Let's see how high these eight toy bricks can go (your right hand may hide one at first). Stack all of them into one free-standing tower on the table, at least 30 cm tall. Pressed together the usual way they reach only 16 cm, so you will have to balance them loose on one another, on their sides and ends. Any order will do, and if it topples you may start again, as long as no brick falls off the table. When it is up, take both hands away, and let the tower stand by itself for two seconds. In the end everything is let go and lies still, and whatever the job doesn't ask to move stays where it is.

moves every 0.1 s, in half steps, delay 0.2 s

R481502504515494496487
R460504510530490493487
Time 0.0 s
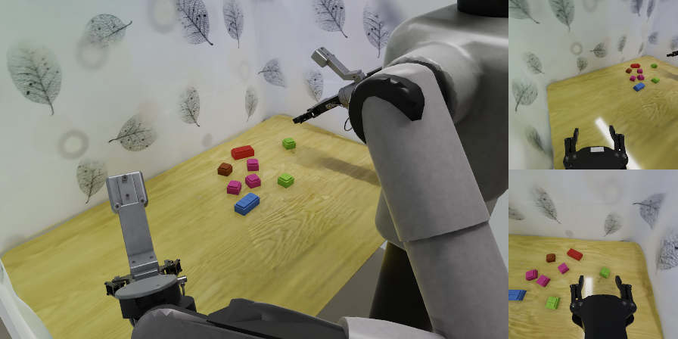C533 R532622514436559549561501579070e630614435 L452621365469558576592500538071e553594304

R452508506534486492492
R451508502534486492500
R455508504536486491500
R454508502534486492500
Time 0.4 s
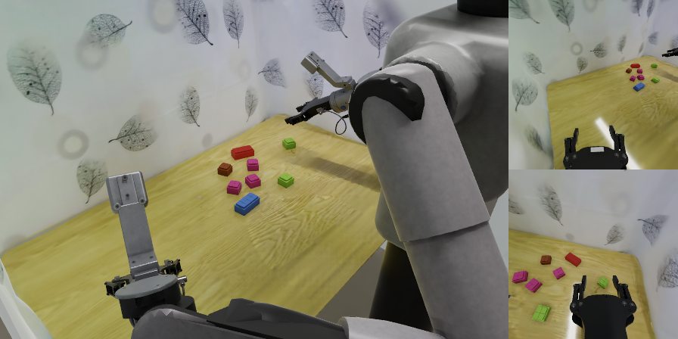C533 R525622516435551556555482581058e632613438 L452621365469558576592500538071e553594304

R456508505534486492500
R455506504534486492500
R458506504537486492500
R460506503535484493500
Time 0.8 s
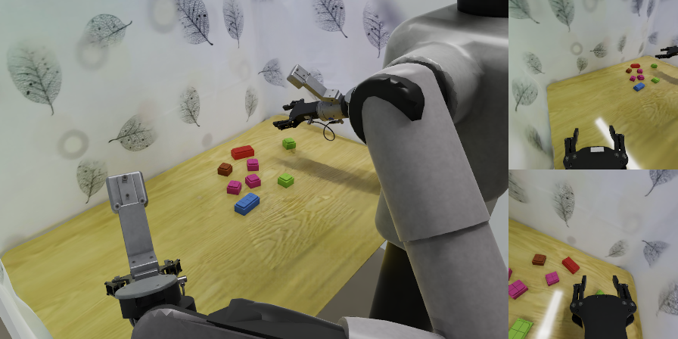C533 R514623517431538561545455578058e633612445 L452621365469558576592500538071e553594304

R461508502534484492500
R462504503534486492500
R461504502534484492500
R462504503534484492500
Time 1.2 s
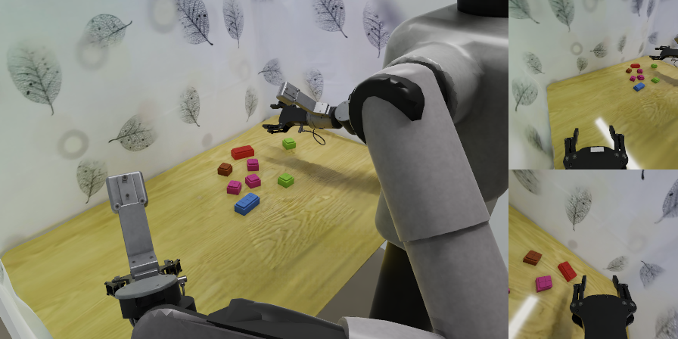C533 R506624517426526562534435568058e632610452 L452621365469558576592500538071e553594304

R465504504535484493500
R464504502535484493500
R464506502534484492500
R464502502534482492500
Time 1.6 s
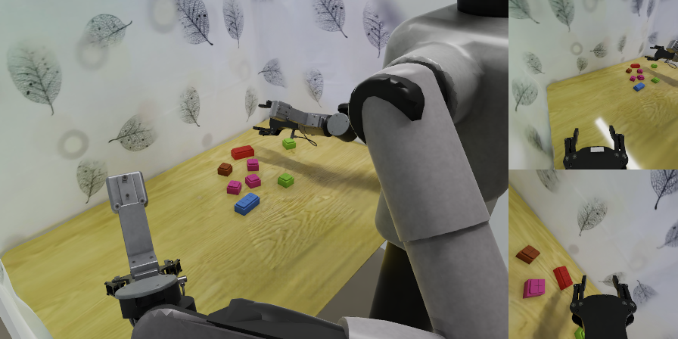C533 R500624517420515558524420554058e630609457 L452621365469558576592500538071e553594304

R467502503534482492500
R470502503532484493500
R468502501532482493500
R468502501534482492500
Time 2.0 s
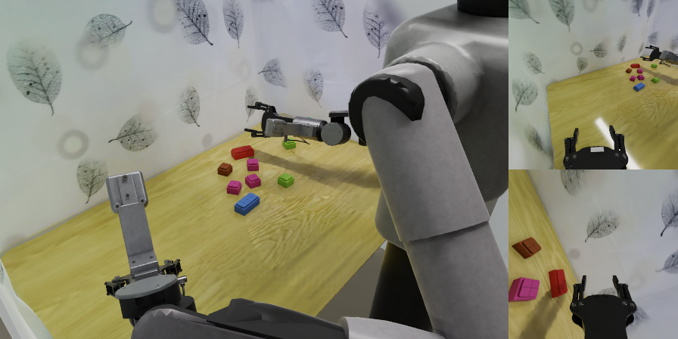C533 R492625517414506550514408536058e626606464 L452621365469558576592500538071e553594304

R471502505533482490500
R470502503531480491500
R471500505532480493500
R472500503531482491500
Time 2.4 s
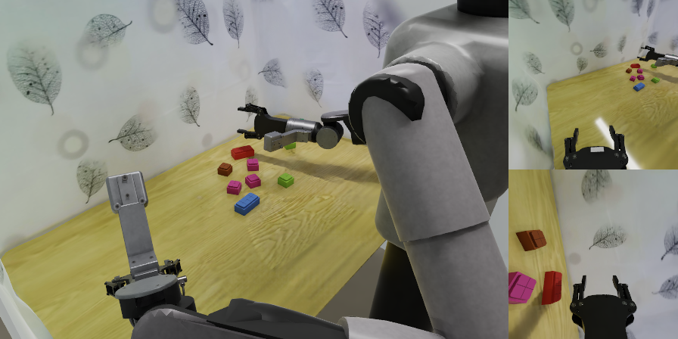C533 R485625516407501537504401511058e621603470 L452621365469558576592500538071e553594304

R474500502531480491500
R474498502533478490500
R476500505532480489500
R476498505530480490500
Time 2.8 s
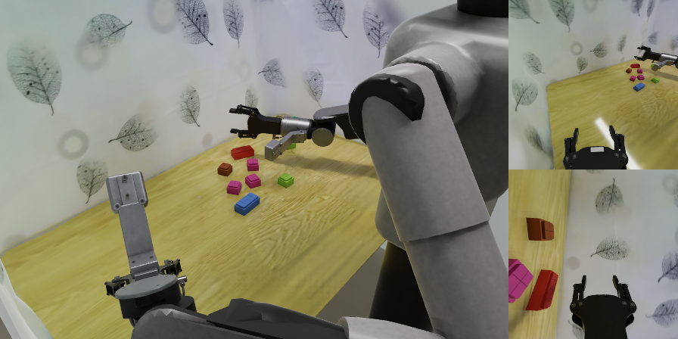C533 R480626515402500522497401488058e616599476 L452621365469558576592500538071e553594304

R478498504530480490500
R478498504530480490500
R478498501529478488500
R481500502529478488500
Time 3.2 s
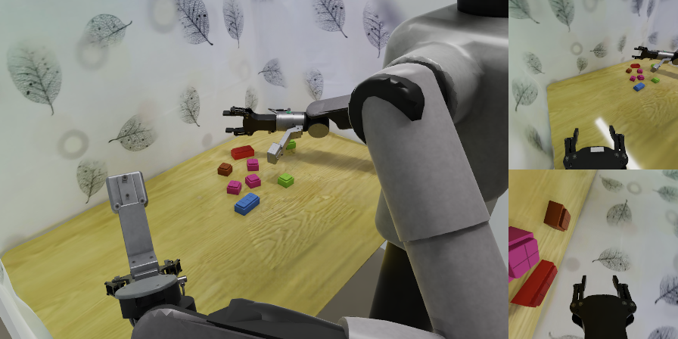C533 R476627515400504508493406466058e610594481 L452621365469558576592500538071e553594304

R484498502529478488500
R486498501529478485500
R490498503529478485500
R492498503529478488500
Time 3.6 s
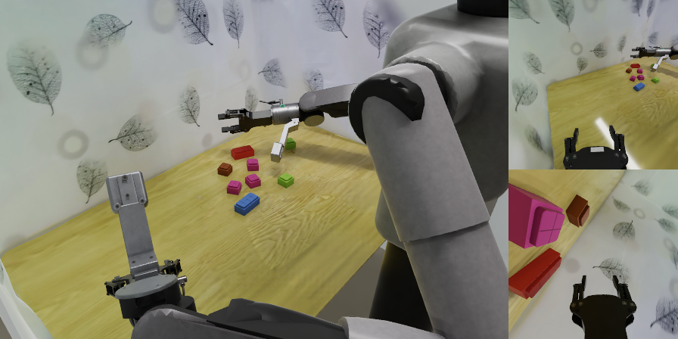C533 R473628515401515493491416447058e604588485 L452621365469558576592500538071e553594304

R497502502529478488500
R498502501529480485500
R502504503529480485500
R507502502529478488500
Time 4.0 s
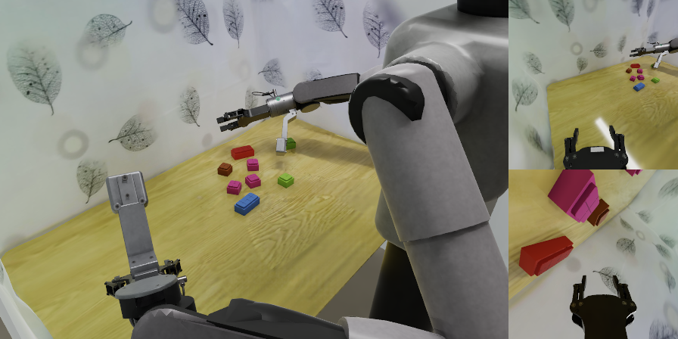C533 R472629515405527482493430429058e599582489 L452621365469558576592500538071e553594304

R511506504530478487500
R513506500530478487500
R517506502529480488500
R521508504529480488500
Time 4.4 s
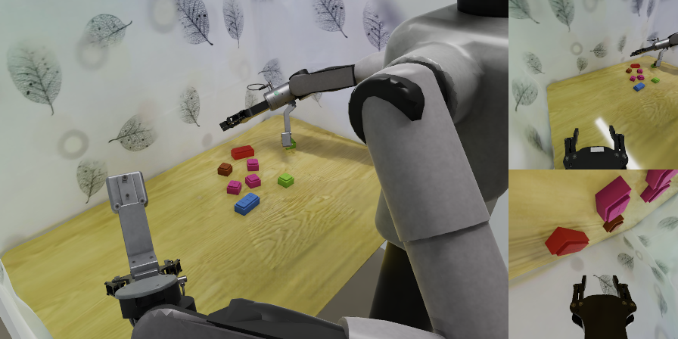C533 R474631514411539475499445417058e596576491 L452621365469558576592500538071e553594304

R525510506530478490500
R525510503530476490500
R529512505528478491500
R530512507528476491500
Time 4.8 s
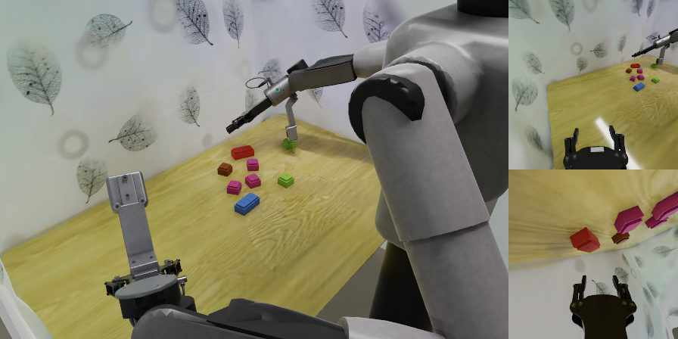C533 R480634515420553471511466407058e595571494 L452621365469558576592500538071e553594304

R535516506528476491500
R533514507530476493500
R538516507526476495500
R534514505522478496500
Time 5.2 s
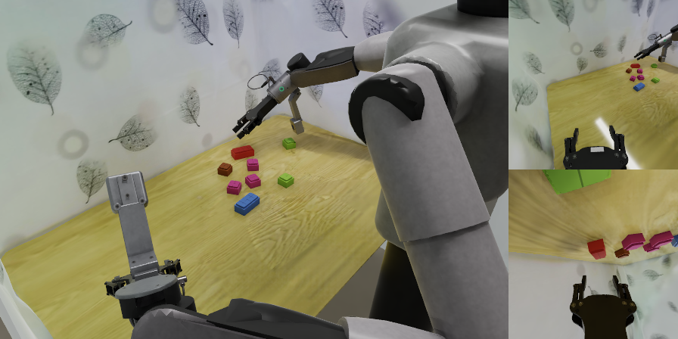C533 R487638516429564470526485405058e596567496 L452621365469558576592500538071e553594304

R526512505518484497500
R513512500512490499500
R507516500506494498500
R504518499
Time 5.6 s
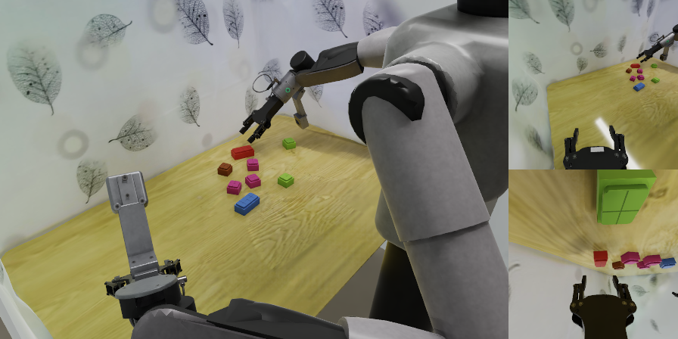C533 R491640517434569471537496407058e598565497 L452621365469558576592500538071e553594304

R502518496503496500500
R502518496504496499500
R503520498503496498500
R503518498504496499500
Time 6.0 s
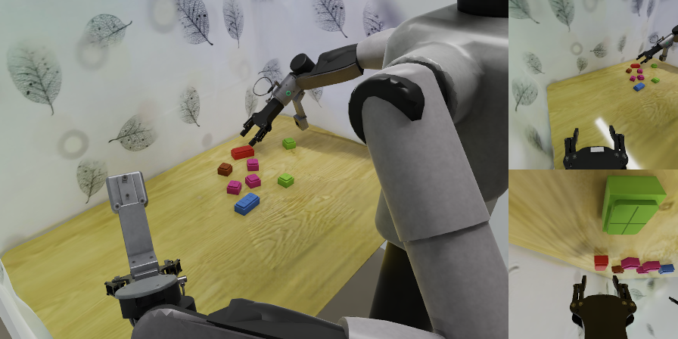C533 R492643517435570471540499408058e597565496 L452621365469558576592500538071e553594304

R503514498
R503506498
hold
hold
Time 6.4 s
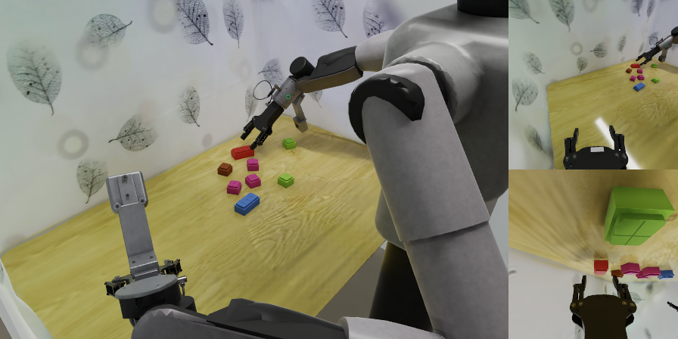C533 R492645516435571471541501409058e596566496 L452621365469558576592500538071e553594304

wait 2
R498518497
R494532492499500498500
R490536487
R489532488
R492518493499500498468
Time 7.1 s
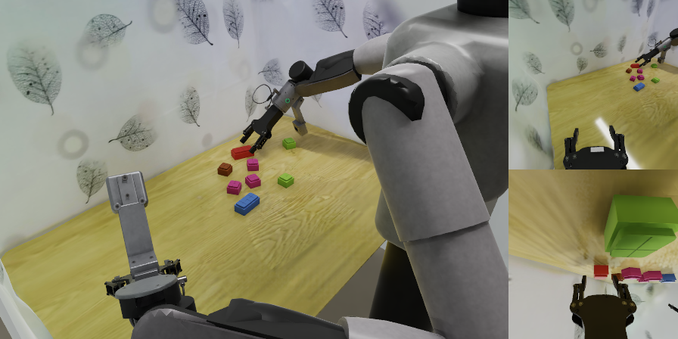C533 R491650516436571471541500409058e594568494 L452621365469558576592500538071e553594304

R499508496499500498468
R500502500500500500479
R500500500500500500495
R500500500500500500495
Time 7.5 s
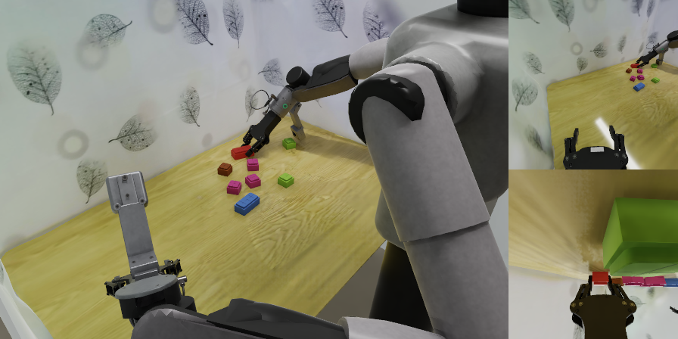C533 R490652515436571471541500409032e592570493 L452621365469558576592500538071e553594304

R502500499500500500495
R503488500500500500505
R504476502
R504456505
R505442506
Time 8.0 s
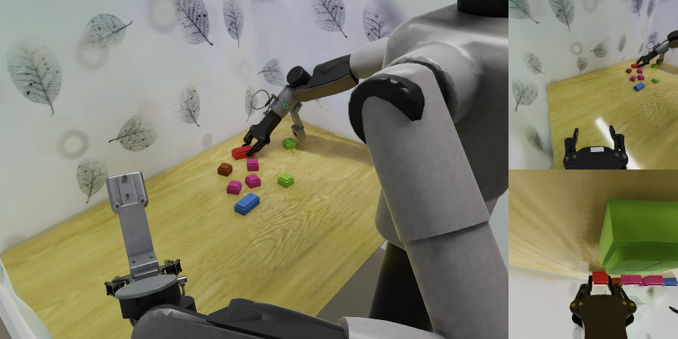C533 R491651515436571471541499409031e593568494 L452621365469558576592500538071e553594304

R502458506
R498480504
R497494500
R496496501
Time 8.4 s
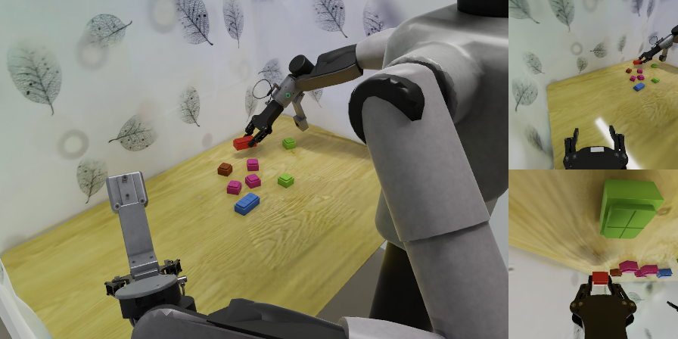C533 R492644515436572471541500409031e597565496 L452621365469558576592500538071e553594304

R497496502
R497496500
R497496500
R498496501
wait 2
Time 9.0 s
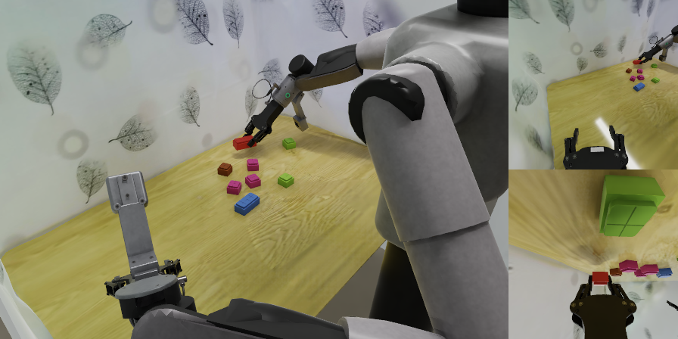C533 R492644515436571471541500409031e597565496 L452621365469558576592500538071e553594304

hold
hold
L501504512496504505481
L500506523494510509481
L501506532494514512488e488476471
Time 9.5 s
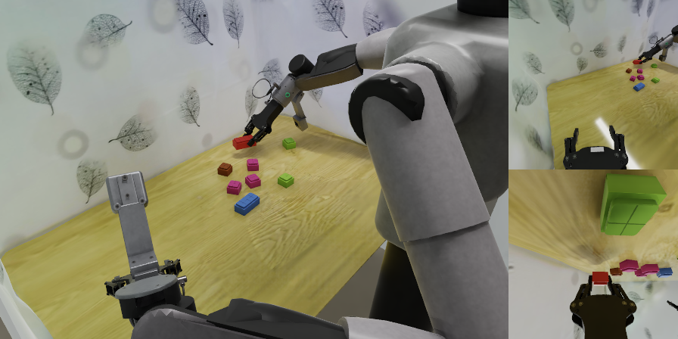C533 R492644515436571471541500409031e597565496 L452621365469558575592500538067e553594304

L499506531494512512500e486468465
L507510520493510508500
L506508521496510508500
L504508525494512509500
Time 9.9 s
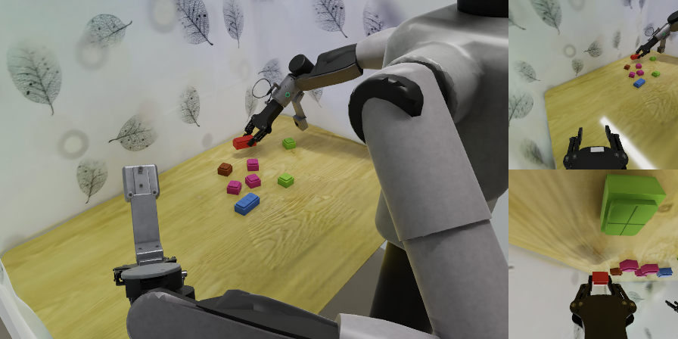C533 R492644515436571471541500409032e597565496 L451622370470558575595509531052e551591300

L503506530494512512500e483482480
L501504532494512515500e480482480
L507508520495510506500
L504506522496510508500
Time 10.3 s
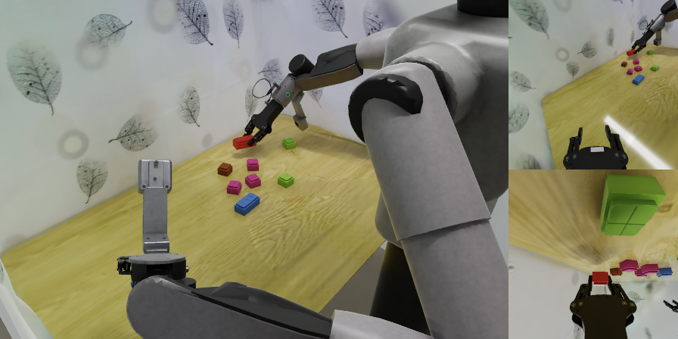C533 R492644515436571471541500409032e597565496 L451623376470559575595520522052e548589298

L502506526494512512500
L503506530494514512500
L501504532495514514500
L501502522499508508500
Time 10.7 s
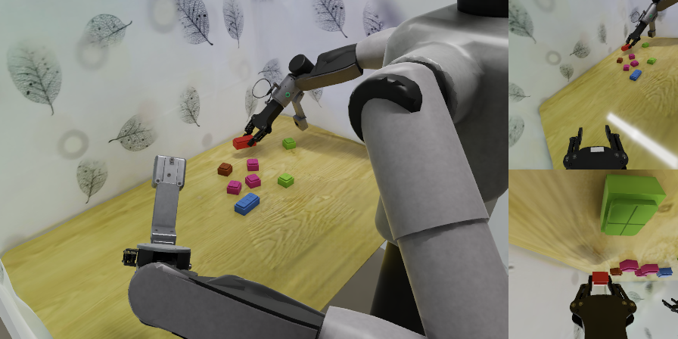C533 R492644515436571471541500409032e597565496 L452625379472560575595526515052e546588297

L501502522498508507500
L501504527496510511500
L501504532495514514500
L504504532495514514500
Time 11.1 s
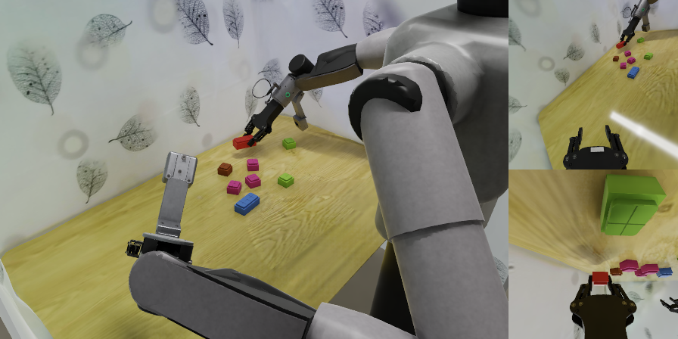C533 R492644515436571471541500409032e597565496 L452626384473560575594533508052e543588296

L502502519497508510500
L503502520499508508500
L502504526497510512500
L504506532495514514500
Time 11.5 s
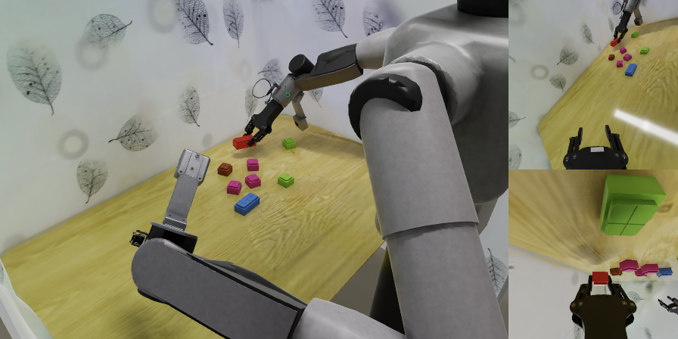C533 R492644515436571471541500409032e597565496 L452627389474560576591542499052e540588296

L504506532495514514500
L503504530496514515500
L505506529496514515500
L505506529495512514500
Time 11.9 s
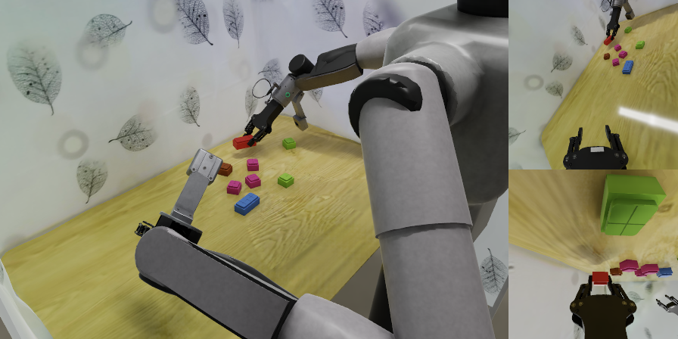C533 R492644515436571471541500409032e597565496 L453628395474560576585551489052e536588296

L505504529497512512500
L505502529498514514500
L505506529496514515500
L505506529495514514500
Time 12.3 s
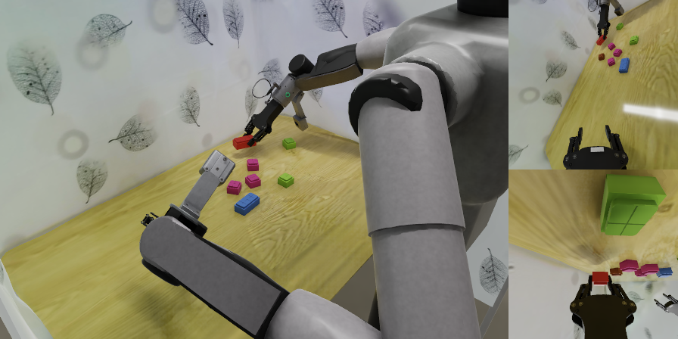C533 R492644515436571471541500409032e597565496 L454629400475559577579558481052e533588297

L503504528497512512500
L503504528498512514500
L506506528496514515500
L507506530496516515500
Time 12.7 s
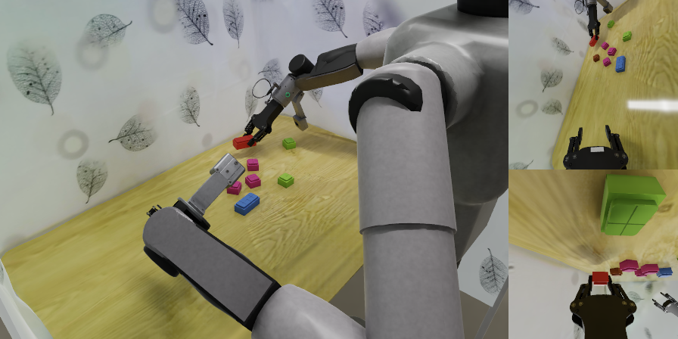C533 R492644515436571471541500409032e597565496 L455630406476559577570566471052e528589297

L505504526497512512500
L504504525497512512500
L506504528498514514500
L507504530498516517500
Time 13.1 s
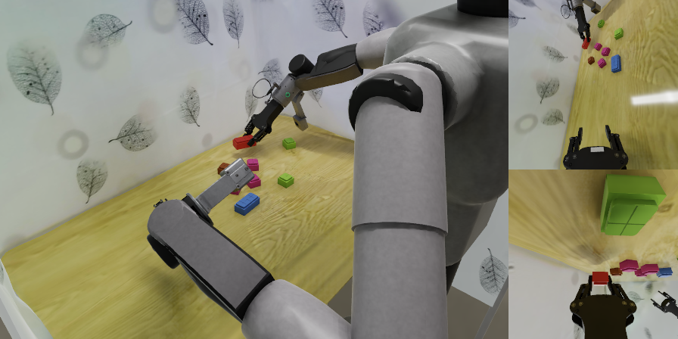C533 R492644515436571471541500409032e597565496 L456631411477559578561571464052e525589298

L505504524497512512500
L505504524497512512500
L505504526498514517500
L507504530498516517500
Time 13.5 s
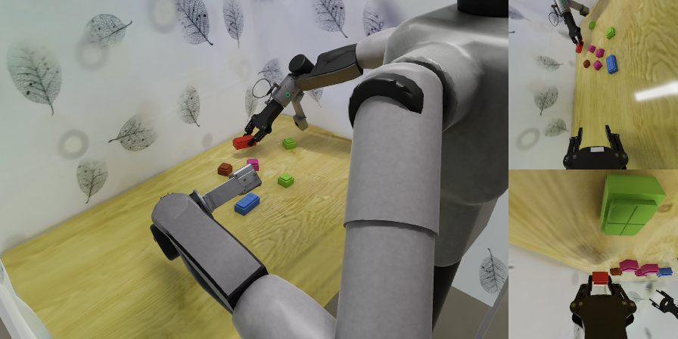C533 R492644515436571471541500409032e597565496 L457632416479558579549576457052e521589299

L506502521498512511500
L506502521498512511500
L507504525498516517500
L507504530499518518500
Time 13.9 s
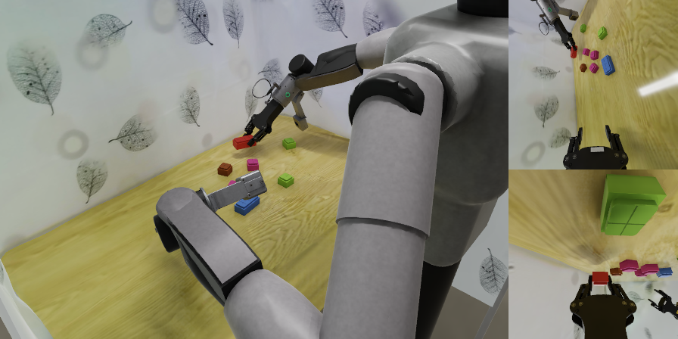C533 R492644515436571471541500409032e597565496 L458632421480557580537580452052e517589301

L504502519500512510500
L506502518498512511500
L505504524498514517500
L509504528498518517500
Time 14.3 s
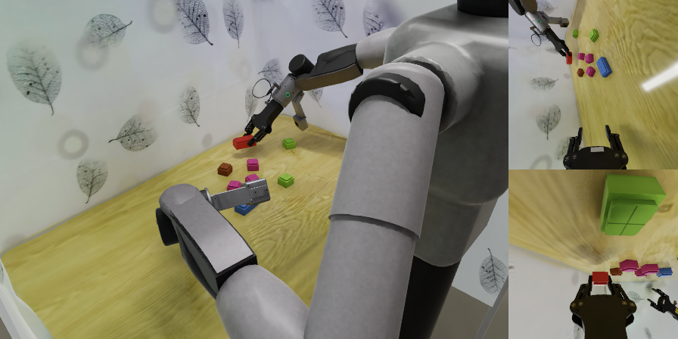C533 R492644515436571471541500409032e597565496 L460633426483556581521582447052e513590303

L510504530498518517500
L509502528497518520500
L511502527499518518500
L509502526499520518500
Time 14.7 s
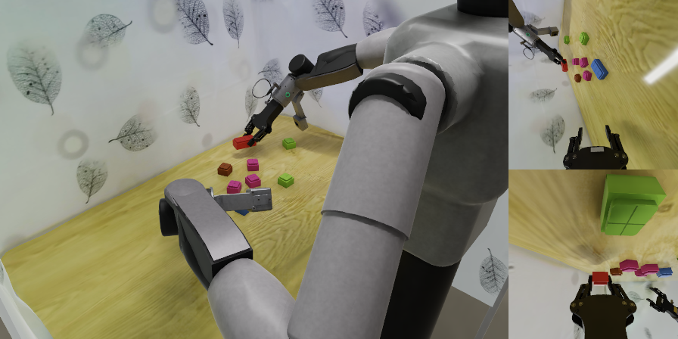C533 R492644515436571471541500409032e597565496 L462634431486556582503583444052e508590305

L511504527499520518500
L507502525498518517500
L509502526498518517500
L509502526497520520500
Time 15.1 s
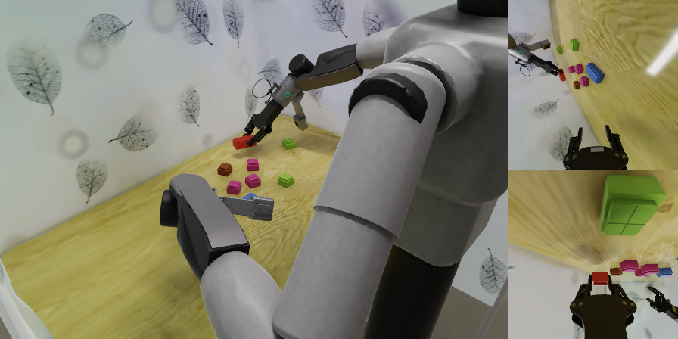C533 R492644515436571471541500409032e597565496 L464635436490555583485581444052e504591308

L510502523498518517500
L508500524500518517500
L511502527500522520500
L508502521498518517500
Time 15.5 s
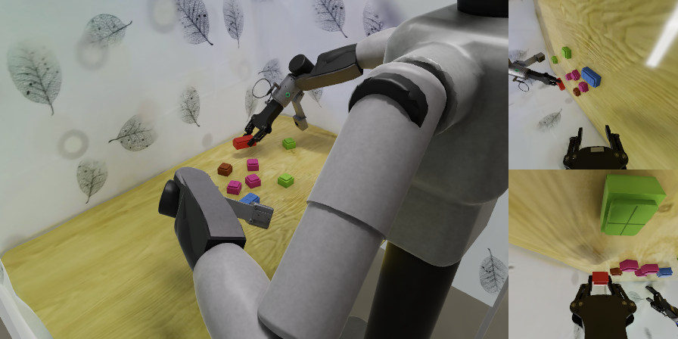C533 R492644515436571471541500409032e597565496 L466635441493555583469578446052e501591311

L508500521498518517500
L513502523497522520500
L509502518499518516500
L508500521499518516500
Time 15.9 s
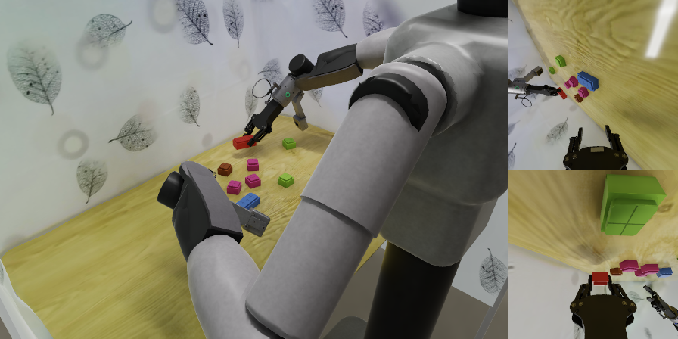C533 R492644515436571471541500409032e597565496 L469636446499556583449571451052e497592316

L511502522497522520500
L509498518499516516500
L510500520499518516500
L513502523497524520500
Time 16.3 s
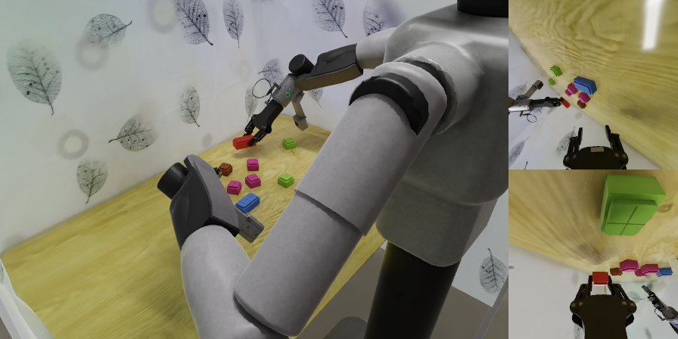C533 R492644515436571471541500409032e597565496 L471636449503557582435563458052e493591320

L507498520498518514500
L510498520499518516500
L514502522497524522500
L510500517498516514500
